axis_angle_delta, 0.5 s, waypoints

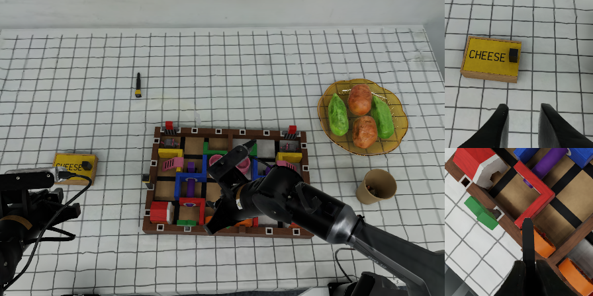R 179 -19 185, 15 36 -92, 65 -74 -18, 7. L 203 299 233, 66 1 -75, 3 -100 1, 18. Camera 0 -2 866, 42 -3 -91, -4 -100 2

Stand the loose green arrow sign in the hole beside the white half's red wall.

right position: -3.2 -4.2 -4.1; rotation: -0.50 -0.30 0.81 39.8; gripper: 0.0
left position: 0.4 0.1 0.2; rotation: 0.28 -0.95 0.17 1.7; gripper: 1.8
